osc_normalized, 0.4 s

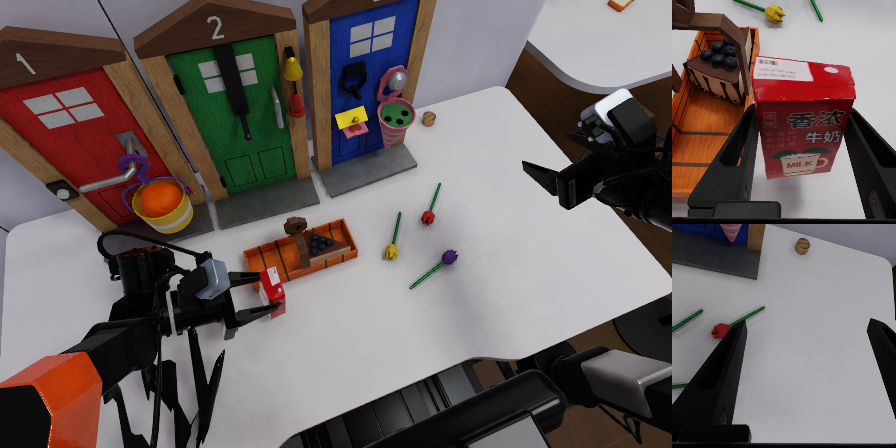R 283 -323 275, 87 1 -50, 15 -96 24, 71. L 286 104 102, 2 -94 -33, -100 -3 2, 51. Camera 66 70 677, 46 -16 -88, -34 -94 0

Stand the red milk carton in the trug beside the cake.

[0.000, 0.000, 0.000, 0.000, 0.000, 0.000, -0.54, 0.394, -0.133, -0.016, -0.139, -0.017, 0.001, 0.81]
